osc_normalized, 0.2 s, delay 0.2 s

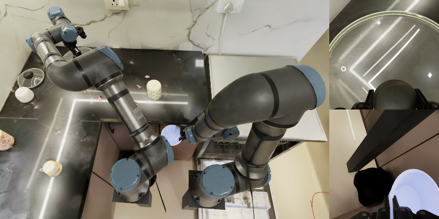R 248 -53 -24, -29 56 -77, 27 82 50, 7. L 721 611 54, 0 0 -100, -68 -73 0, 59. Camera -145 17 977, 49 3 -87, 6 -100 1

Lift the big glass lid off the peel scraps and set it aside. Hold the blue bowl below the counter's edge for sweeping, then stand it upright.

[0.024, 0.037, 0.005, -0.003, 0.000, -0.054, 1.00, 0.000, 0.003, -0.019, 0.000, 0.000, 0.000, 0.56]
